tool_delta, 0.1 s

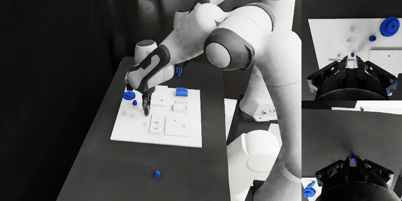R 156 831 1260, 0 100 0, 99 0 -11, 15. L -15 829 933, 1 100 -1, 11 1 99, 29. Camera 880, 0 64 77, 100 0 0

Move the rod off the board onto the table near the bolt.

R501499506500500500521 L505502520498502500499
